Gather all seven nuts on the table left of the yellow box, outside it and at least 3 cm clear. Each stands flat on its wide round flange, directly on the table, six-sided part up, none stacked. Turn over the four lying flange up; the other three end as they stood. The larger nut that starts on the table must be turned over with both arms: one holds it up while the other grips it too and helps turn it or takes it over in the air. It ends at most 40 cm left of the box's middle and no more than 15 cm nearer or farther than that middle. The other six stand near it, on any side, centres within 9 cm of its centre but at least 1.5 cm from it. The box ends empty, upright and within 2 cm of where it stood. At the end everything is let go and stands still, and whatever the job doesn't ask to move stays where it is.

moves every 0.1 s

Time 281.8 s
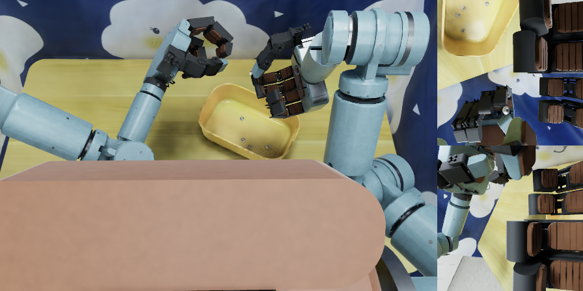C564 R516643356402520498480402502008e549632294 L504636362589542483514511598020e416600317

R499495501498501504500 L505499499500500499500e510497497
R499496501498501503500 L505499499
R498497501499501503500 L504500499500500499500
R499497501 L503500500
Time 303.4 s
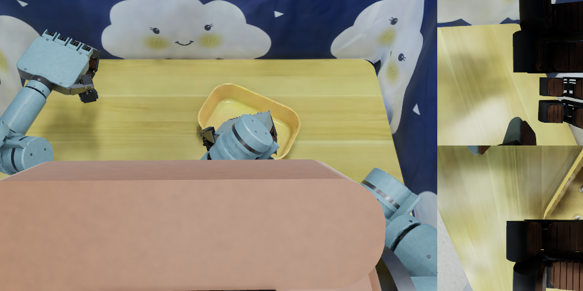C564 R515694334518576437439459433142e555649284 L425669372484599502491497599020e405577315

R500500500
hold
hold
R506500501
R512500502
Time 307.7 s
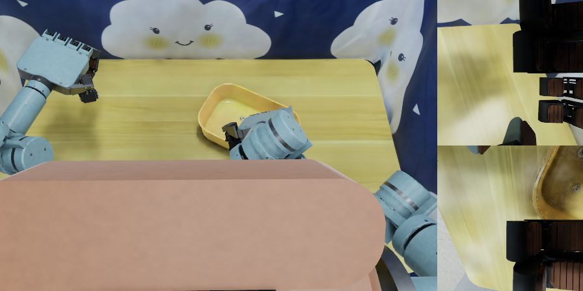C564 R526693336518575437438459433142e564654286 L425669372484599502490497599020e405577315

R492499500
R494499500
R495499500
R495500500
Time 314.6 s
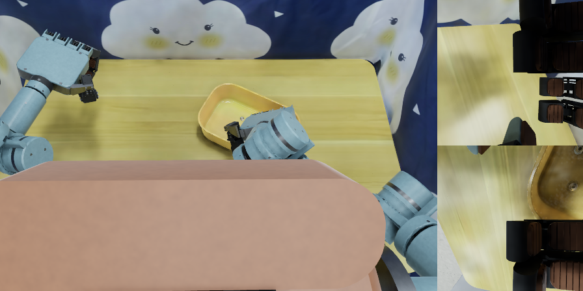C564 R528694338518576437438459433143e565654286 L425669372484599502490497599020e405577315

R502500500
R502500500
R502500500
R503500500
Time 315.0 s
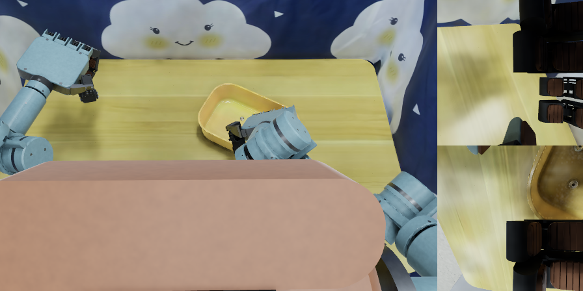C564 R529694338518576437438459433143e566655286 L425669372484599502490497599020e405577315

R503500500
hold
hold
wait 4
R500500498
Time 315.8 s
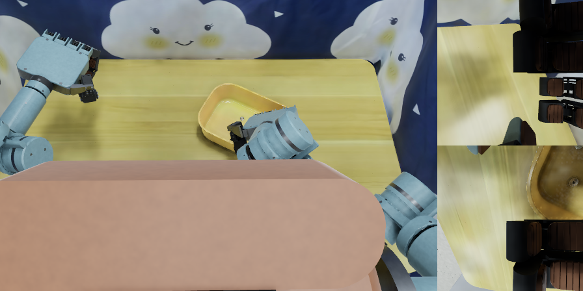C564 R529694338518576437438459433143e567655286 L425669372484599502490497599020e405577315

R500500498
R500500498
R500500498
R500500498
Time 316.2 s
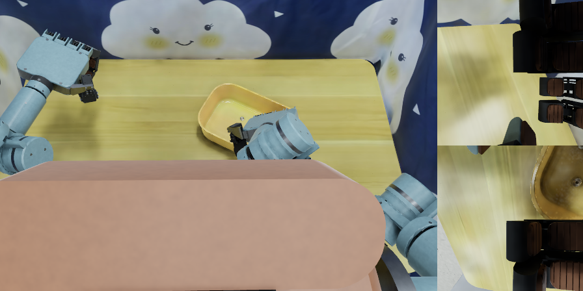C564 R529694337518576437438459433144e567655285 L425669372484599502490497599020e405577315

R500500498
R500501498
hold
hold
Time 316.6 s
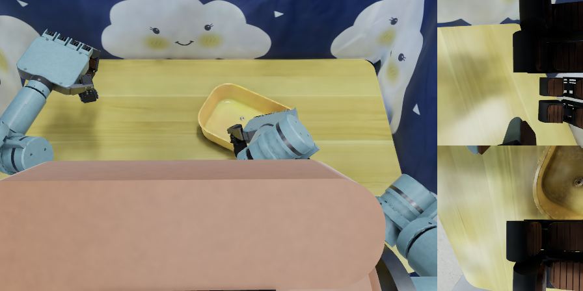C564 R529694336518576437438459433144e567656285 L425669372484599502490497599020e405577315

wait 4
R500498500
R500496500
R499494500
R499493500
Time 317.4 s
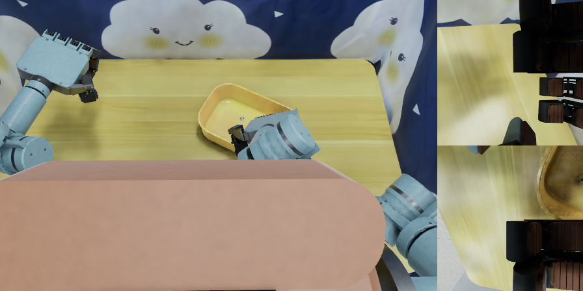C564 R530694335518575437438459433144e567656285 L425669372484599502490497599021e405577315

R495496505
R491499509
R490499509
R490499509
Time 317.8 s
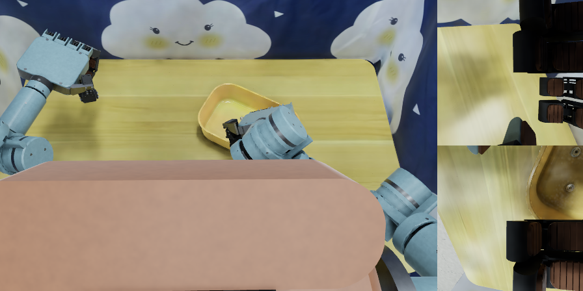C564 R526693339518575437438459433144e564653287 L425669372484599502490497599021e405577315

R490500509
R491500508500499500500
R492499507
R495499504
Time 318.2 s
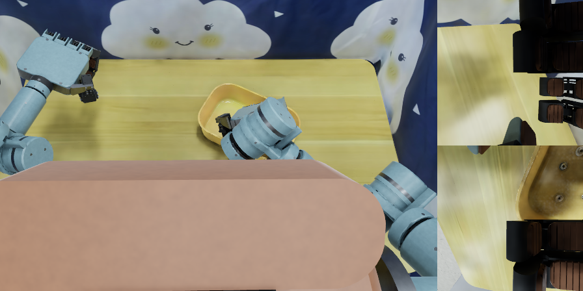C564 R523693342519575437438459433144e560650288 L425669372484599502490497599021e405577315

R496500504
R495500505
R494499505
R494499505
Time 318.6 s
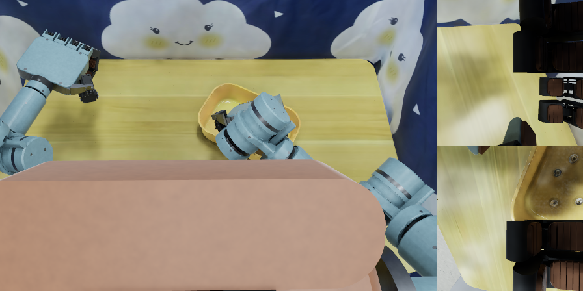C564 R521692344519575437438459433144e559648289 L425669372484599502490497599021e405577315

R495500504
R496500504
R496500504
R496499503500499500500e494499496
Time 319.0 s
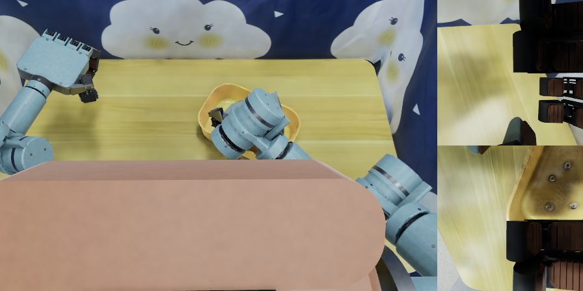C564 R519692346519576437439459432144e557646290 L425669372484599502490497599021e405577315

R497499503e494499496
R497500502
R497500502
R497500502
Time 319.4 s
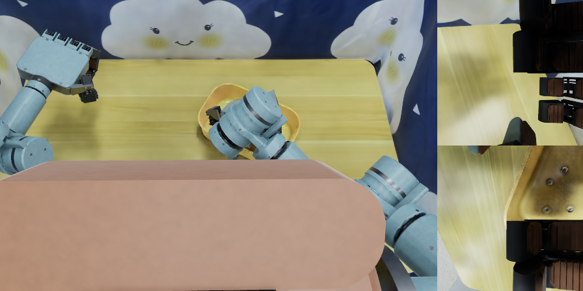C564 R518693347519575437439459432144e555646289 L425669372484599502490497599021e405577315

R498500502
R498500502
R498500502
R498499502
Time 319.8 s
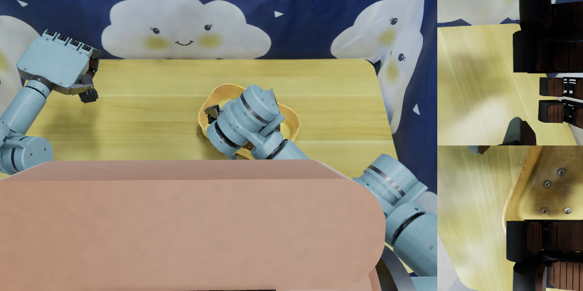C564 R517693347519575437439459432144e554645289 L425669372484599502490497599021e405577315

R498499501
R498500501
R498500502
R498500502
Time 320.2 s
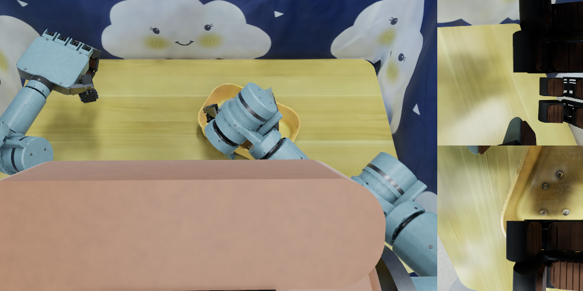C564 R516693348519575437439459432144e553644290 L425669372484599502490497599021e405577315

R498500502
R498500502e495499496
R498499501e495500495
R498499500
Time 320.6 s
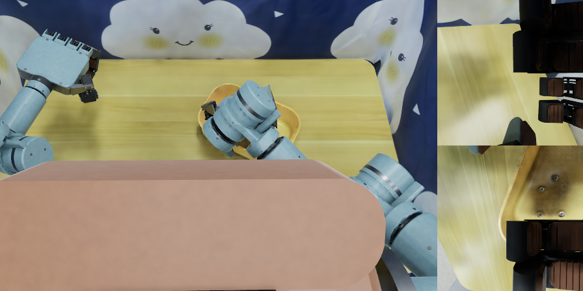C564 R515692349519576438439459432144e552643289 L425669372484599502490497599021e405577315

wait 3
R500501500
R499501499
R499501498
R499501498
R498501498
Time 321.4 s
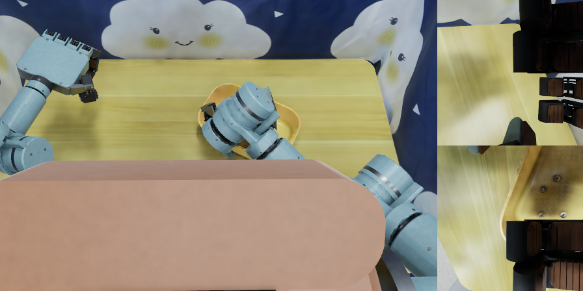C564 R515692349519576437439459432144e552643288 L425669372484599502490497599021e405577315

R498501498
R499501499
R499502499
R499501498
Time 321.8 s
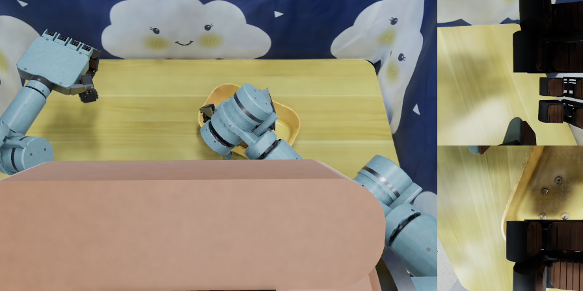C564 R514693348519576437439459432144e551643288 L425669372484599502490497599021e405577315

R499501498
R498502498
R498501498
R499501499
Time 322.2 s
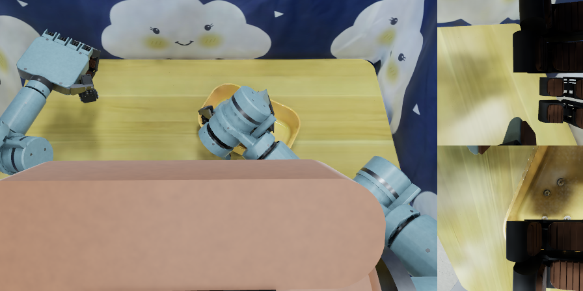C564 R514693347519576437439459432144e551643288 L425669372484599502490497599021e405577315

R499501499
R499501499
R500502500
R500502500
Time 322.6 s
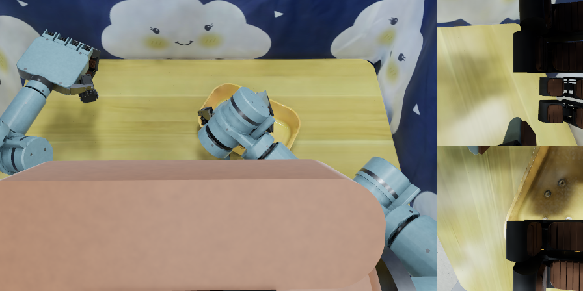C564 R513694347519576437439459432144e551643287 L425669372484599502490497599021e405577315

hold
R500501500
R500502500
R500502500
hold
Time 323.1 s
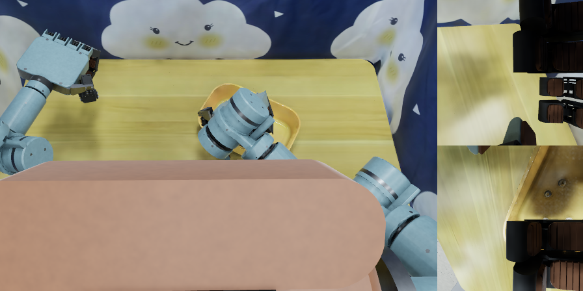C564 R514694347519576437439459432144e551644287 L425669372484599502490497599021e405577315

R500502500
R500502500
R500500500
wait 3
R505501497500498500500
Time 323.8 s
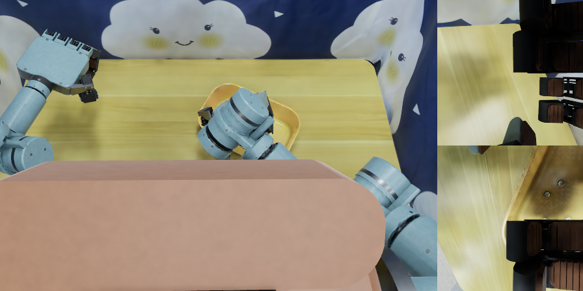C564 R514694347519576438440459431144e551644287 L425669372484599502490497599021e405577315

R510501494500496500500
R510501494
R510500494500497500500
R510500494500496500500
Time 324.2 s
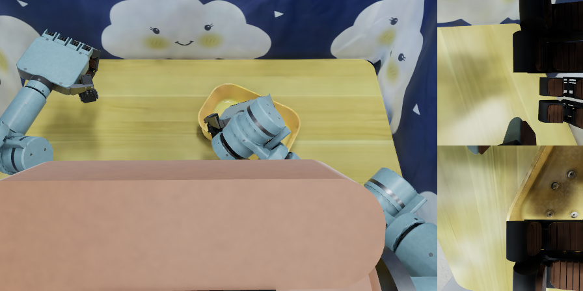C564 R518694344523576439444459428145e556650285 L425669372484599502490497599021e405577315

R509501495500497500500
R509500495500497500500
R509500495500497501500
R508501495
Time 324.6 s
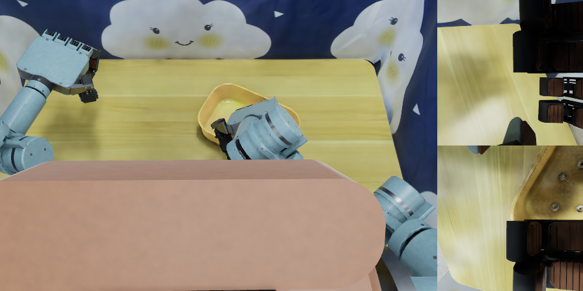C564 R521694342525576440447459426145e561654283 L425669372484599502490497599021e405577315

R507501496500498500500
R506500497
R506500497500498500500
R505500497
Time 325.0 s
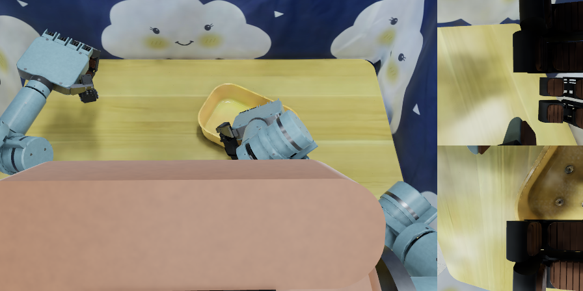C564 R524695340527576441450459424145e564656282 L425669372484599502490497599021e405577315

R505500497500499500500
R504500498
R504501498500498500500
R503500498
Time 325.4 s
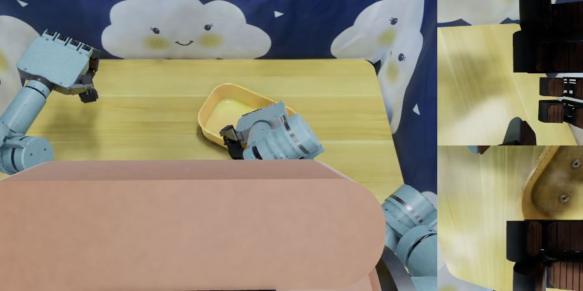C564 R526695339529576441451459423145e566657281 L425669372484599502490497599021e405577315

R503500499
R502500499
R502500498500499500500
R503500498
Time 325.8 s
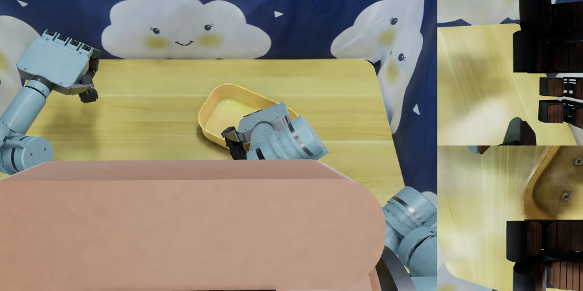C564 R527695339530576442452459422144e568658281 L425669372484599502490497599021e405577315

R503500499
R502500499500499500500
R501499499
R502500499
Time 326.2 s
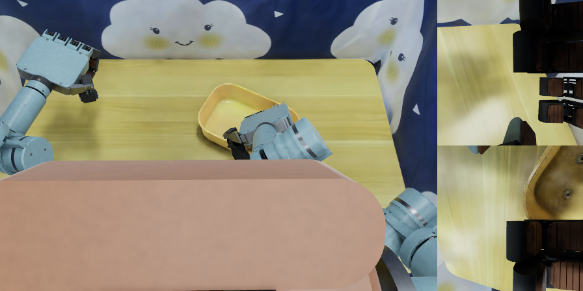C564 R528695338530576442453459422144e569659281 L425669372484599502490497599021e405577315

R502500499500499500500
R502500499
R502500499
R502500499500499500500
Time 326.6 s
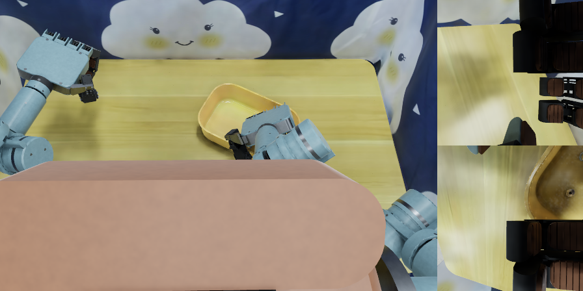C564 R529695337531576442454459421144e570659280 L425669372484599502490497599021e405577315

R502500499
R502499500
hold
hold
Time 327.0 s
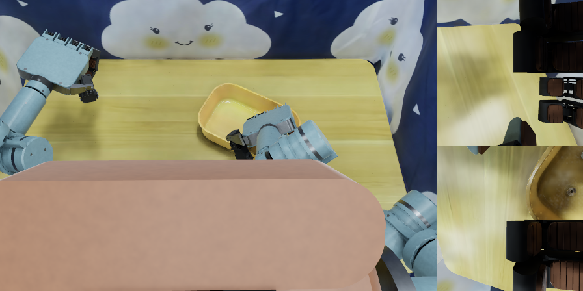C564 R529695337531576443455459421144e570659280 L425669372484599502490497599021e405577315

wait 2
R500497500
R500493500
R497494502501501500500
R494497505501503500500
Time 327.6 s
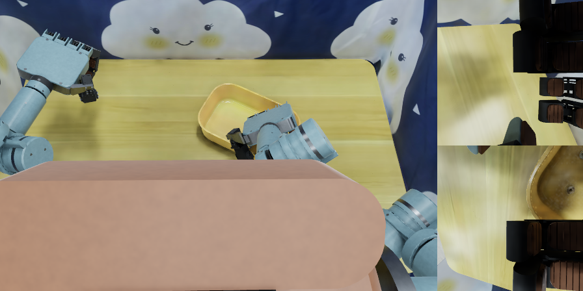C564 R529693338531576442453459422144e569659281 L425669372484599502490497599021e405577315

R493498505500504500500
R494498504500503500500
R495498504500502500500
R495498504500503500500
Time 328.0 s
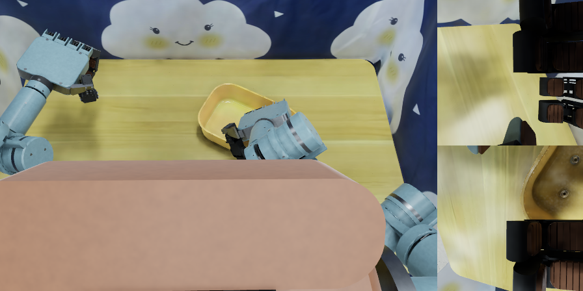C564 R527693339528576441449459424144e566657282 L425669372484599502490497599021e405577315

R496498503
R497499502500502500500
R497500502
R496499502500501499500
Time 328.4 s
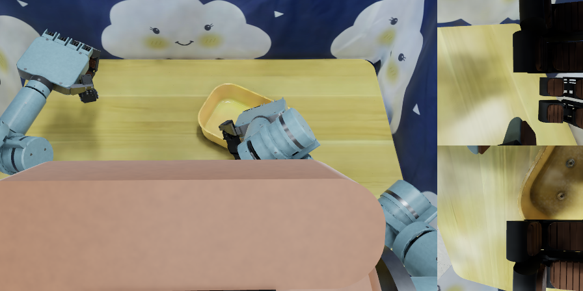C564 R525692340526575440447459426144e563655283 L425669372484599502490497599021e405577315

R497499502500502499500
R497499502
R498500502500501500500
R498500502
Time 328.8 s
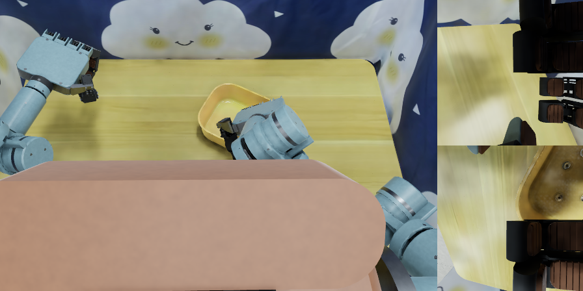C564 R524692341525575439445459427144e562654284 L425669372484599502490497599021e405577315

R498499502500501500500
R498499502
R498500501500501500500
R498500501
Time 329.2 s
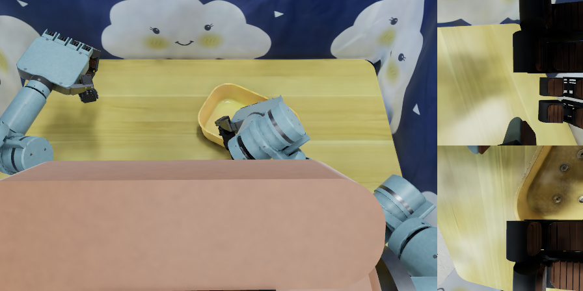C564 R523692342524575439444459428144e561653284 L425669372484599502490497599021e405577315

R498500501500501500500
R498499502
R498499502500501500500e500496506
R498500502e500496506
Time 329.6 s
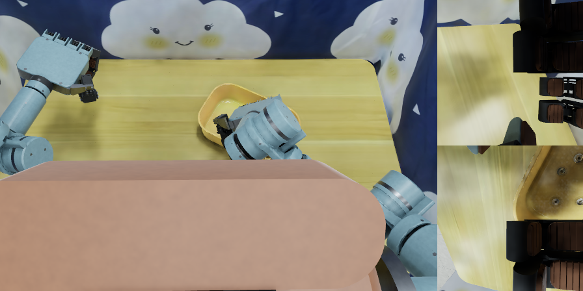C564 R522692342523575438443459429144e560652285 L425669372484599502490497599021e405577315

R499499502500501500500
R499499501
hold
hold
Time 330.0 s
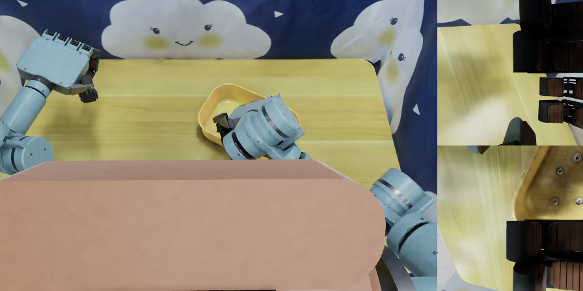C564 R522692343523575438442459429144e560651286 L425669372484599502490497599021e405577315

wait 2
R499501500
R498502500
R498502500
R499502500
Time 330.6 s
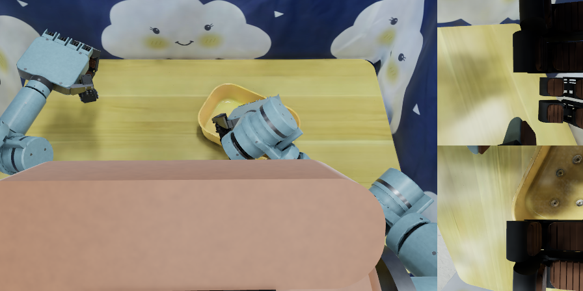C564 R522692343522575438442459429144e559651286 L425669372484599502490497599021e405577315

R499502500
R498502500
R498502500
R499502500
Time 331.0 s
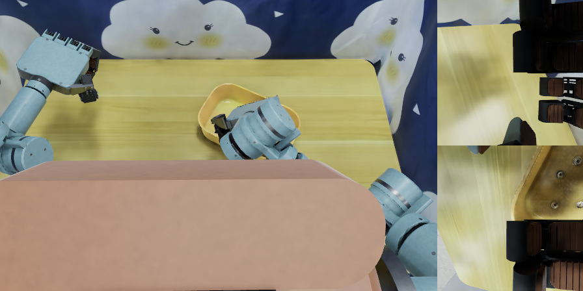C564 R521693343522575438442459429144e559651286 L425669372484599502490497599021e405577315

R499502500
R498502500
R499502500
R500502500
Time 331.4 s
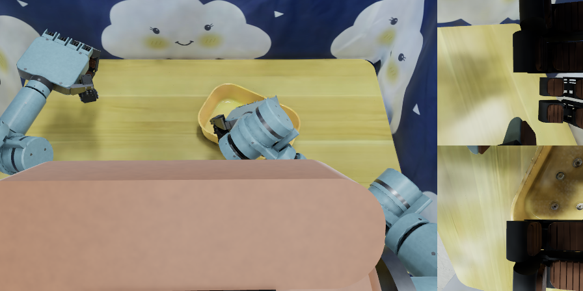C564 R520694343522575438442459429144e559651286 L425669372484599502490497599021e405577315

hold
R500502500
hold
R500501500
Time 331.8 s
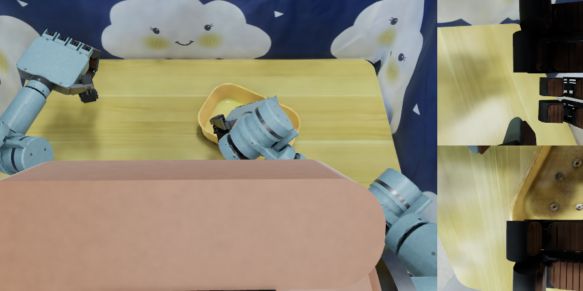C564 R520694343522576438443459429144e559651286 L425669372484599502490497599021e405577315

R500502500
R500502500
R500501500
R499501500
